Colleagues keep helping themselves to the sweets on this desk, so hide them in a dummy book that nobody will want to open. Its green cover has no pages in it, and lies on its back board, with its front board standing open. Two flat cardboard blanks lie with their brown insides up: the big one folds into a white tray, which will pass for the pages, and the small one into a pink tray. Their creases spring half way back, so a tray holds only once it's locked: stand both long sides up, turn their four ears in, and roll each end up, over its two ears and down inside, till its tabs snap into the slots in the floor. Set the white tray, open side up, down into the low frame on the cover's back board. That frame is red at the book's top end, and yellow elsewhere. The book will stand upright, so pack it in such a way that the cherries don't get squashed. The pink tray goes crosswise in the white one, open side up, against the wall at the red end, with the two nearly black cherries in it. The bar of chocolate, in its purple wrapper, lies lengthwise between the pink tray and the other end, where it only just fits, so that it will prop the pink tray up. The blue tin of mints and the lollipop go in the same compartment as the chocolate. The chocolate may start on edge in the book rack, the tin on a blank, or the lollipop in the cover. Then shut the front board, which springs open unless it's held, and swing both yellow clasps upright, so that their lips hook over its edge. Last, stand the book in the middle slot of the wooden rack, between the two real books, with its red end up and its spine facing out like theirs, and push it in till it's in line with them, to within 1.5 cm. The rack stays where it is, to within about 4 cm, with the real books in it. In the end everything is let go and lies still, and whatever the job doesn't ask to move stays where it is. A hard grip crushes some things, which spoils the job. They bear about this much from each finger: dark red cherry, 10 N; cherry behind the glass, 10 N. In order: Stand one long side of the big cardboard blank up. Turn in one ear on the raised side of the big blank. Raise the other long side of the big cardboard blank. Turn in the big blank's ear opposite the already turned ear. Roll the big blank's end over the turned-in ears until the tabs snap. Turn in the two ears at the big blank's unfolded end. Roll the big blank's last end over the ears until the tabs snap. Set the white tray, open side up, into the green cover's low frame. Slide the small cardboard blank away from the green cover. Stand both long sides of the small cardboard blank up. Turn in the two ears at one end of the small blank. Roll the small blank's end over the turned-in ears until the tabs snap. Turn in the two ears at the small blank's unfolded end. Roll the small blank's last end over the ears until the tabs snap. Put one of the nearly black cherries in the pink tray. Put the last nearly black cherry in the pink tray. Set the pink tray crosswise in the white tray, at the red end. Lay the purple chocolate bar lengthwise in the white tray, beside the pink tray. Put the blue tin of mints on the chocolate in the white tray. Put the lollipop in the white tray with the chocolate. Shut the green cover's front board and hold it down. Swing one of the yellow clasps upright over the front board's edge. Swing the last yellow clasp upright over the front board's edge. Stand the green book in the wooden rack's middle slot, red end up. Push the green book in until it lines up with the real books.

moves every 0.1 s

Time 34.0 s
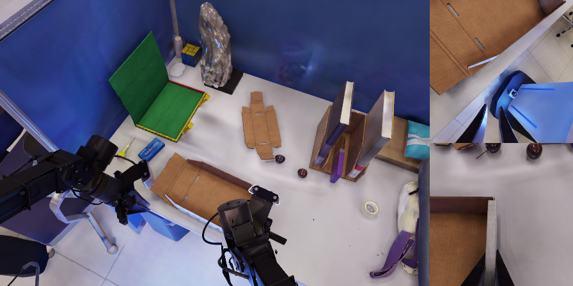C559 R530681305531574560589500454008 L459673305560579490533463413016

R499502499 L508489501502501494500
R499502499 L509489501502501494500
R499502499 L507491500501501495500
R499502499 L505494500500501497500
